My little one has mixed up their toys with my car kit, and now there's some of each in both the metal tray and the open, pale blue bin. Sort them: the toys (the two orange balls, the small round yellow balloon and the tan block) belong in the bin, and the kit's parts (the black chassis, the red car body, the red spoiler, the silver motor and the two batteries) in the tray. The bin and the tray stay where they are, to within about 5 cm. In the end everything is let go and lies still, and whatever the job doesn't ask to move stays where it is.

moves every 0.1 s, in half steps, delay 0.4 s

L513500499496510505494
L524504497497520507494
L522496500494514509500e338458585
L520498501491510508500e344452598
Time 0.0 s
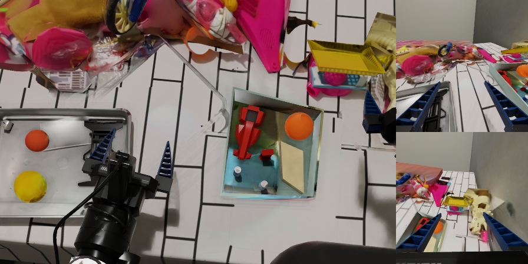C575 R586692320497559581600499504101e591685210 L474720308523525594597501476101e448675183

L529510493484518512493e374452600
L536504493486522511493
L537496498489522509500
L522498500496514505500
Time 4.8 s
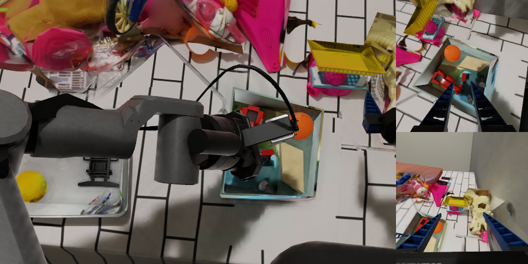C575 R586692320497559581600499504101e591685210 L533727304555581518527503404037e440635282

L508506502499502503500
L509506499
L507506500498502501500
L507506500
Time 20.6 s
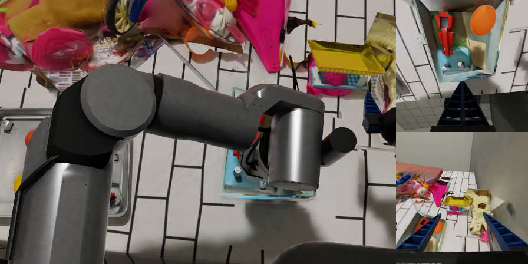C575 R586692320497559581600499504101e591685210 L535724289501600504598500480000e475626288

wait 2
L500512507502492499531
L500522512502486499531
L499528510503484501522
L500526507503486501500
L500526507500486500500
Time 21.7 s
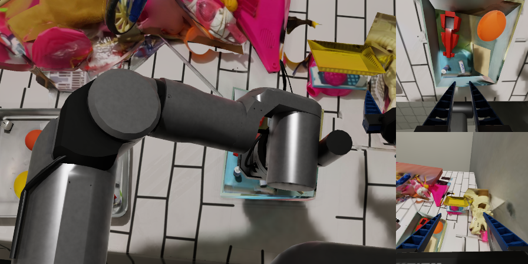C575 R586692320497559581600499504101e591685210 L535729292500600506600500493030e477629287

L498524504500492500500
L500528504500490500500
L500532504500490500500
L499532503502490499500
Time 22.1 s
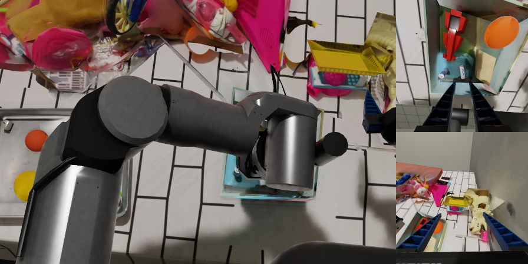C575 R586692320497559581600499504101e591685210 L535735294500600508600500503030e478633287

L501522502502494499500
L499522498
L500528500
L499530498
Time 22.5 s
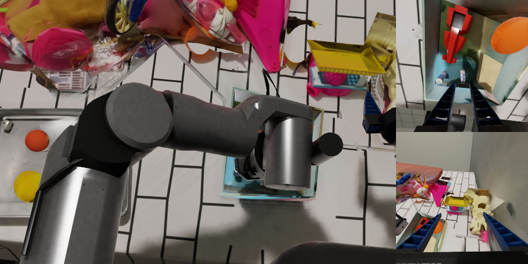C575 R586692320497559581600499504101e591685210 L535740295499600509599500510030e479636286

L502524499
L502522499e499528491
L500514500500500500469e497524492
L500506496498498501469
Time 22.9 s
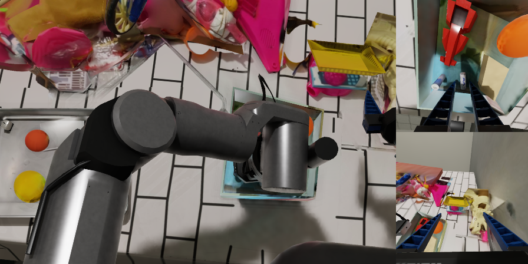C575 R586692320497559581600499504101e591685210 L534745295499600509599500511030e479639285

L502502499500500500483
L502502499500500500487
L502502499500500500487
L502502499500500500487
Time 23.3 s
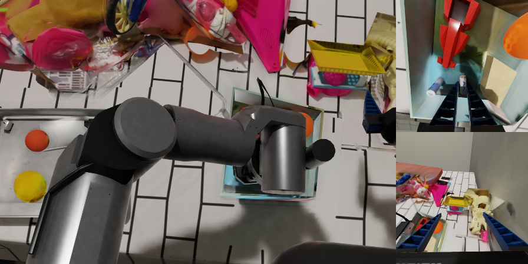C575 R586692320497559581600499504101e591685210 L534747295499600509599500511013e479642284

L500482500
L500462500
L501432502
L501416502
L502424503
L502440503
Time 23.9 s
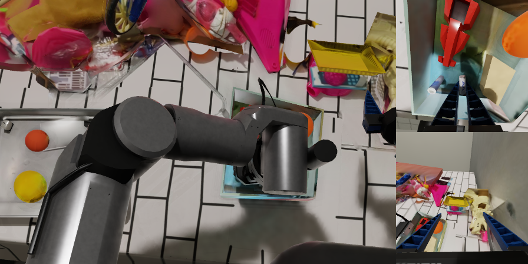C575 R586692320497559581600499504101e591685210 L534744294499600509599500511013e479640285

L501468502
L501490502
hold
hold
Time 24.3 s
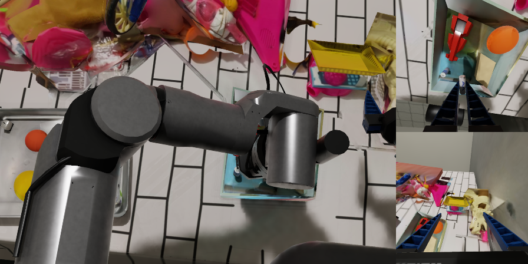C575 R586692320497559581600499504101e591685210 L535730294499600509599500511013e476632287

L490502506e491498501
L465506520497498499490e472496504
L432512539e447494506
L396518557497496502490e425490505
L368522561494494502490e409488499
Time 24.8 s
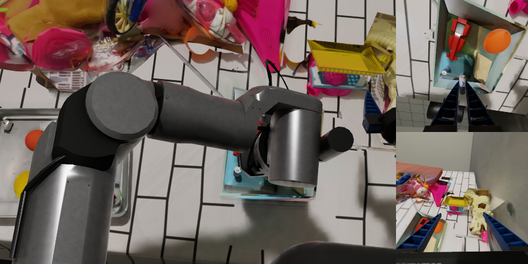C575 R586692320497559581600499504101e591685210 L535728295499600509599500511013e474630287

L343522563496490500490e393484492
L321520558497488502490e384480482
L308518542497488499490e383476470
L304514528499486498490e383474458
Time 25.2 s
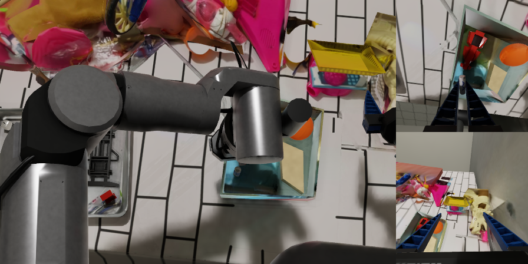C575 R586692320497559581600499504101e591685210 L516731305499600506599500511013e460628288

L302508513501486502490e392474450
L315504500501488502490e405472444
L334500490503488501490e419474445
L360496485504488502490e436476448
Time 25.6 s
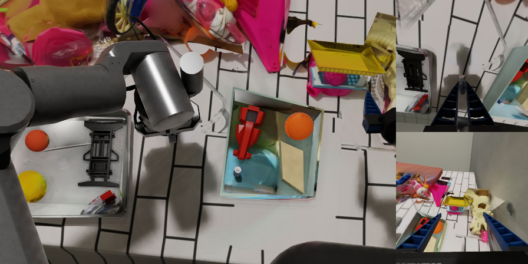C575 R586692320497559581600499504101e591685210 L477734315499600505598500519013e437623282

L397494483504492502490e455482460
L442496487e475488476
L477500493e491496489
L496502498
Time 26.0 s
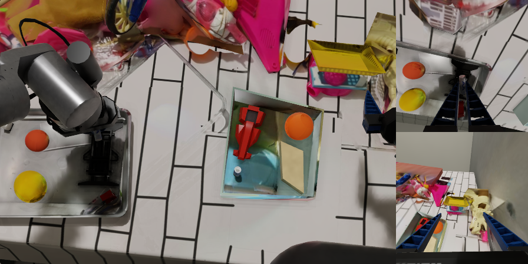C575 R586692320497559581600499504101e591685210 L443734315498600507597500526013e421618273

hold
hold
hold
L501510502
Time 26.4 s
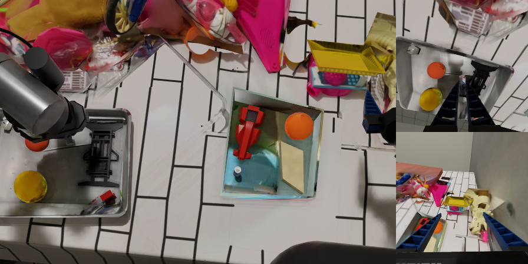C575 R586692320497559581600499504101e591685210 L435734313497600508596500528013e416617269

L501520502
L500524500
L500522500e494530494
L500520500e491532489
L502514499
L499512498
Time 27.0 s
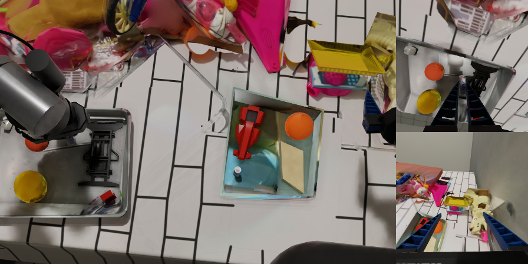C575 R586692320497559581600499504101e591685210 L436737313498600508596500528013e416619269

L500512500
L500514500
L500514500e497520495
L497512499e496520493
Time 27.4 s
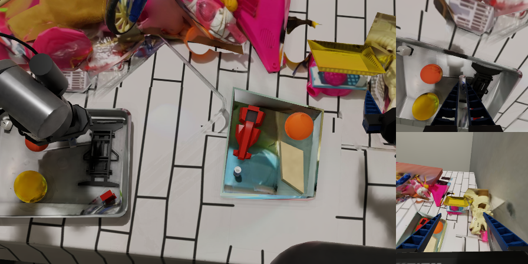C575 R586692320497559581600499504101e591685210 L436740313498600508596500528013e416623268

L502512499
L500512500
L500510500
L500510500
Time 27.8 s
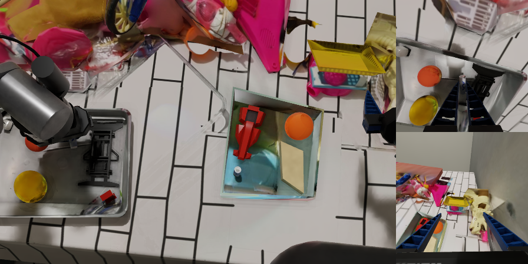C575 R586692320497559581600499504101e591685210 L435742313498600508596500528013e416625268

L501510502
L500510500
L500510500
L500512500
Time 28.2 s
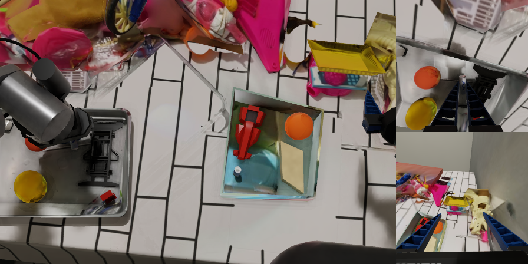C575 R586692320497559581600499504101e591685210 L436744313498600508596500528013e416627268

L499510498
L499510498
L498506501500498500514
L500502500500498500511
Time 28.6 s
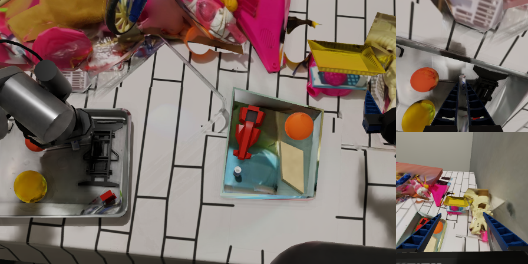C575 R586692320497559581600499504101e591685210 L436746313498600508596500528013e417628268

L500502500500500500508
hold
hold
hold
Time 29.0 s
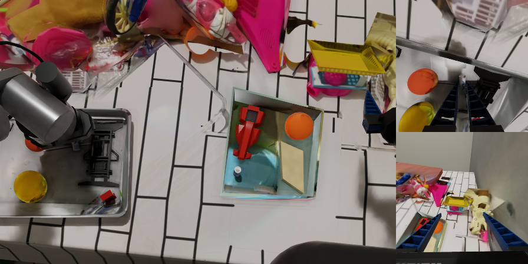C575 R586692320497559581600499504101e591685210 L435747313498600508596500529023e417629268

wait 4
L499476498
L497454499
L489442502501500502505
L488440503502500499505
L473446503502500499513
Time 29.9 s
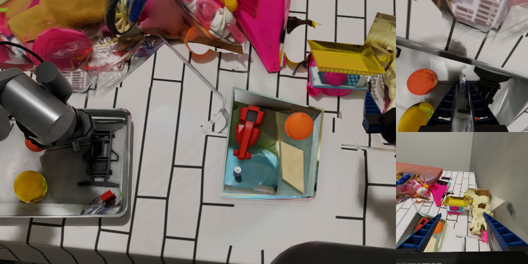C575 R586692320497559581600499504101e591685210 L436746313498600508596500528023e416628268

L462454503500500500511
L465474501500498500520
L473488503500498500515
L478496500500500500508
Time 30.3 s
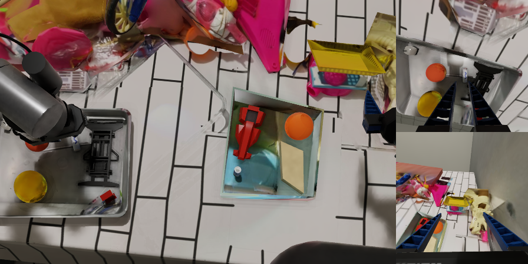C575 R586692320497559581600499504101e591685210 L433736313498600508596500528029e413622265

L479496501
L481496500
L482496502
L487498501
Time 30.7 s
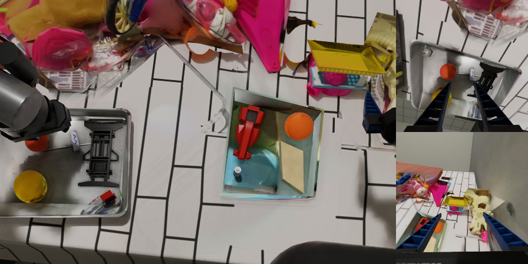C575 R586692320497559581600499504101e591685210 L426732313498600508596500528051e411619262

L488498503500498500515
L489498502500498500515
L488498500500498500508
L488498500
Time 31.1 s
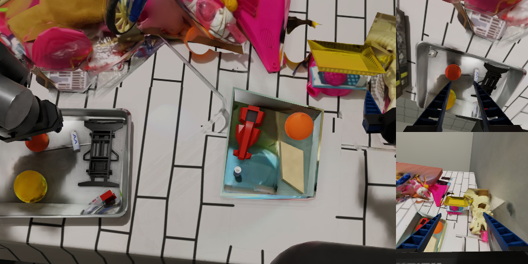C575 R586692320497559581600499504101e591685210 L423732313498600508596500528051e410619261

L487496501
L488496500
L488498500
L488498500
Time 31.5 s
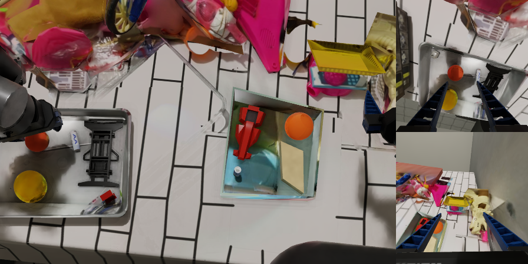C575 R586692320497559581600499504101e591685210 L421732313498600507596500528065e410619261

L489498502
L489498502
L489498502
L487498501
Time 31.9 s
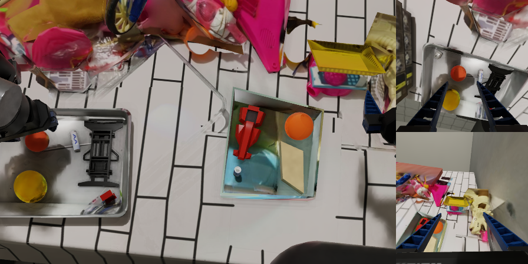C575 R586692320497559581600499504101e591685210 L419732312498600507596500528065e409619261

L491496501
L497496502
hold
hold
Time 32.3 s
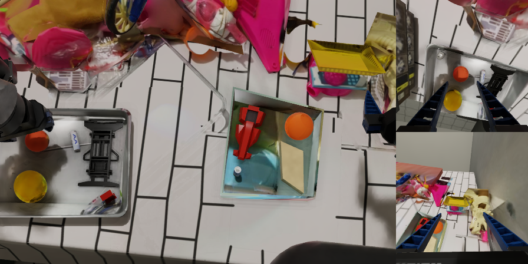C575 R586692320497559581600499504101e591685210 L418732312498600507596500528065e409619260

hold
L500510500
L498522501
L499530498
L501524497
L501524497
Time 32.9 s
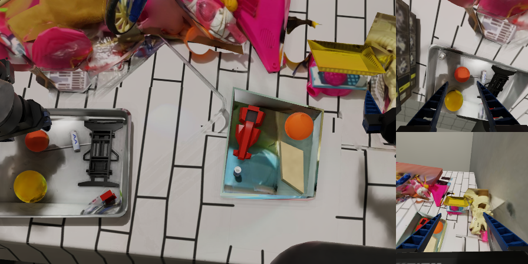C575 R586692320497559581600499504101e591685210 L417732313498600508596500529065e409620260

L499528498
L500532496
L501528497
L501526497
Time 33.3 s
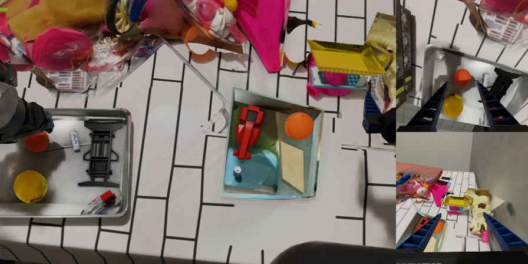C575 R586692320497559581600499504101e591685210 L417736313498600508596500529065e410622261

L499526498
L499516498500502500460
L501506497500502500460
L499502498500500500460
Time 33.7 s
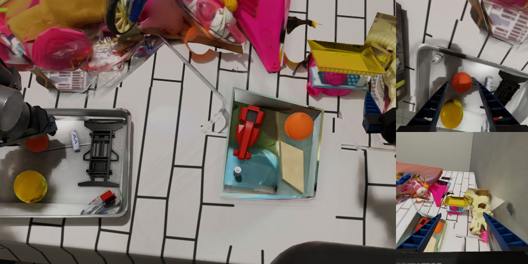C575 R586692320497559581600499504101e591685210 L417742313498600508596500529065e411626263

L501502497500500500460
L501502497500500500460
L499502498500500500460
L499478498
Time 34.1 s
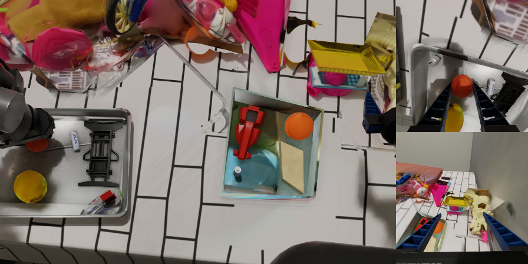C575 R586692320497559581600499504101e591685210 L416744313498600508596500528043e412628263

L499454498
L498424504
L500406504
L503414508
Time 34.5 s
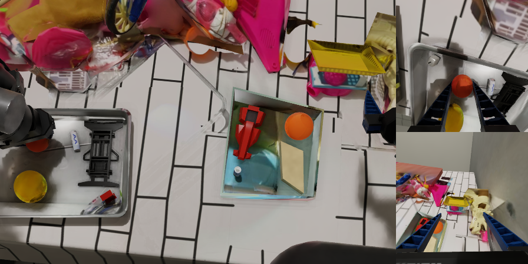C575 R586692320497559581600499504101e591685210 L417744312498600508596500528043e412627263

L503432508
L502464503
L502488503
hold
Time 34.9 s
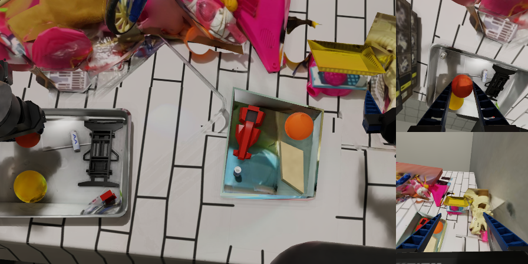C575 R586692320497559581600499504101e591685210 L416727312498600508596500529043e408617259

hold
hold
L508500502e502500503
L528504506e508506512
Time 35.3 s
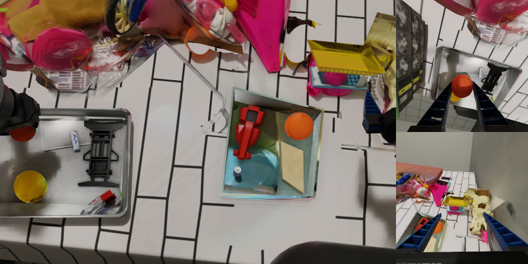C575 R586692320497559581600499504101e591685210 L416723313498600508596500528043e408614258

L557512511496502498490e516514525
L588518515494502494490e528520539
L610518520497502495490e536524548
L627518516495504496490e545526552
L649518509494504494490e557528559
L661514506495504496490e567528559
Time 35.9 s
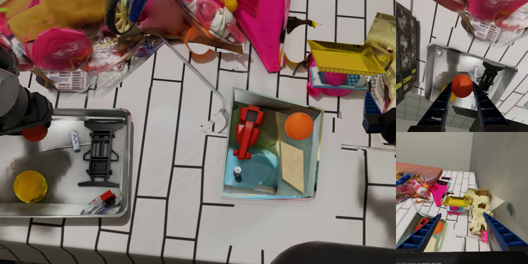C575 R586692320497559581600499504101e591685210 L427725314500600506596499529043e411616262

L666512496496506498490e577528560
L671508488497506499490e586524556
L669502478e593522552
L665498468501506502490e597518544
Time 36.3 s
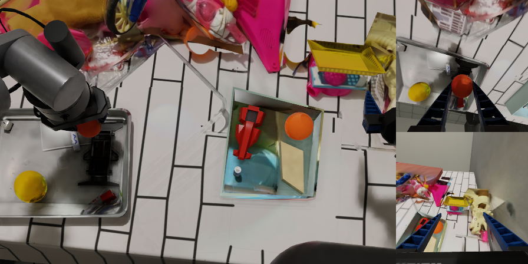C575 R586692320497559581600499504101e591685210 L455729316502600502596497529043e422622273

L658496461502506503490e599516536
L648492453504506502490e599512529
L633490448506506501490e594508521
L619490448506506501490e589504512
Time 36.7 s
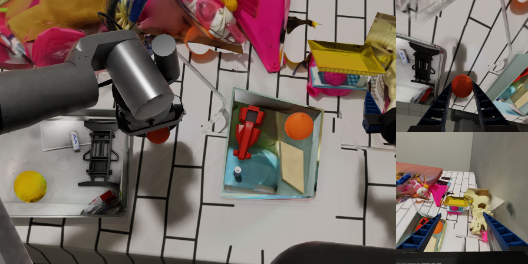C575 R586692320497559581600499504101e591685210 L485730313502600500596498529043e437626282

L602492449506504501490e581504505
L584492453507504500490e569502501
L566492458504504500490e556500498
L546494468504504500490e541500497
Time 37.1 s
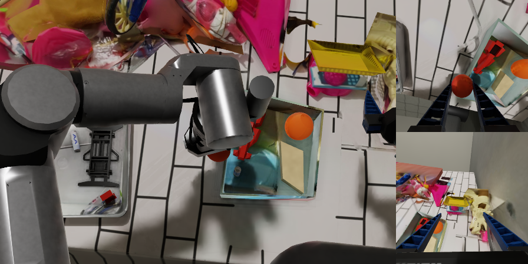C575 R586692320497559581600499504101e591685210 L517729301500600503596499527043e458629288

L527496483e525500498
L512498492e512500500
hold
hold
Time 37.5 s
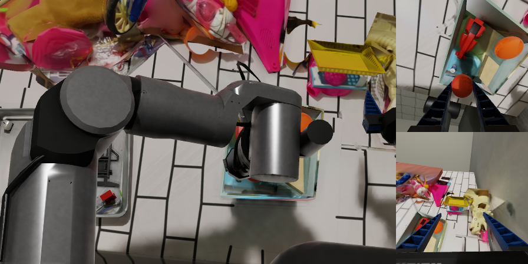C575 R586692320497559581600499504101e591685210 L531727293500600507597498525043e470629288

hold
hold
hold
L501512502
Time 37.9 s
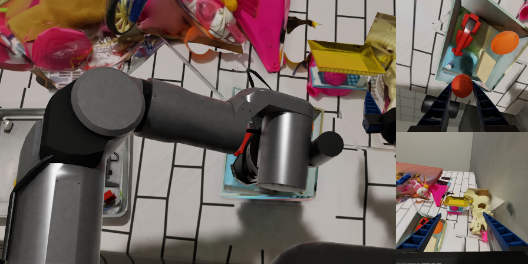C575 R586692320497559581600499504101e591685210 L532727292500600507597498525043e472629288

L501524502
L499532498
L500532496
L501530497
L501530497
L499530498
L498530497
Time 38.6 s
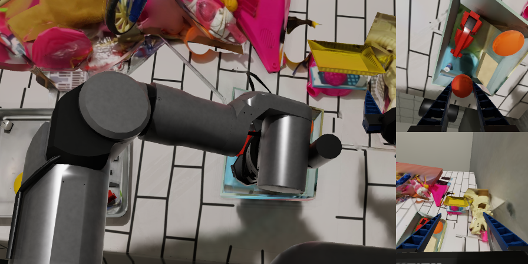C575 R586692320497559581600499504101e591685210 L533732292500600508597498525043e474632287

L499530498
L501530497
L501524497
L499518498
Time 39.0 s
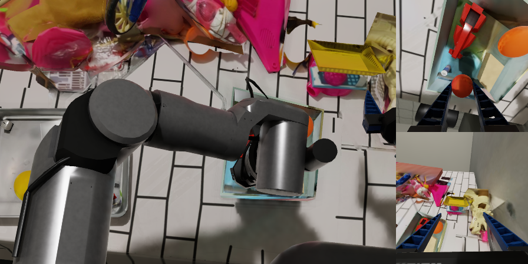C575 R586692320497559581600499504101e591685210 L533738292500600508597498525043e475636286

L499514498
L499512498
L501506497498500501514
L501502497500500500513
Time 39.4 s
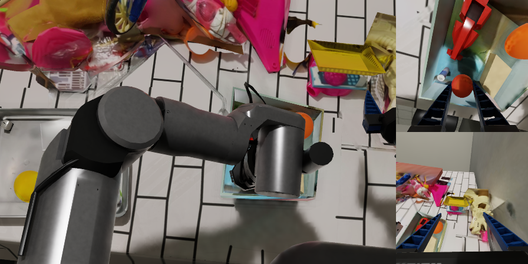C575 R586692320497559581600499504101e591685210 L533742292500600508597498525043e476639286

L501502497500498500511
hold
hold
hold
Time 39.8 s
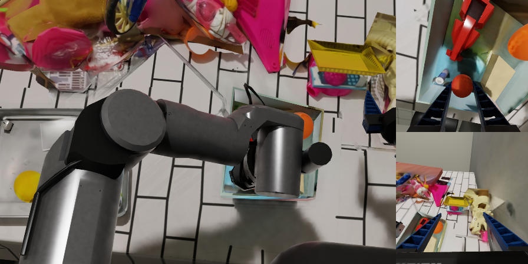C575 R586692320497559581600499504101e591685210 L533744292500600508597498525049e476640285

hold
L499486498
L499472498
L500454504
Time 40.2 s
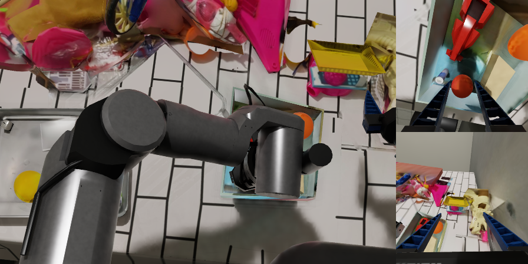C575 R586692320497559581600499504101e591685210 L533744292500600508597498525055e476639285

L500442504
L502446503500500500473
L502456503500500500473
L502474503502500499484
L500490504
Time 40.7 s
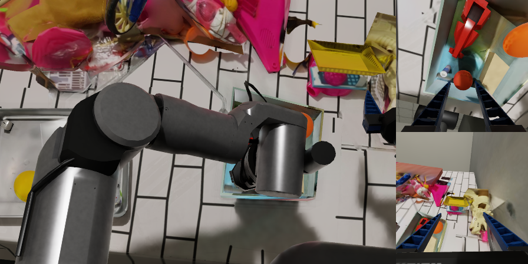C575 R586692320497559581600499504101e591685210 L533736292499600507597499525055e475635286

hold
hold
hold
hold
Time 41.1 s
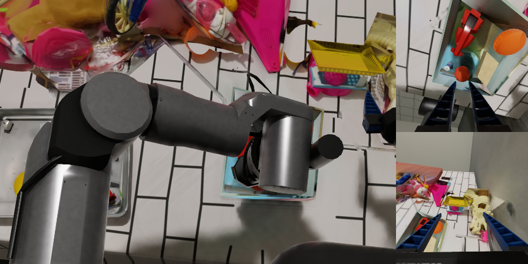C575 R586692320497559581600499504101e591685210 L533731292500600507597498525029e474631288

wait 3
L501500502500502500500e500500500
L501500509500506500500e500504500
L500502519498512501500e499508498
L496506524499516503500e501512497
L496508527499518503500e501514497
L498510530498522501500e501516497
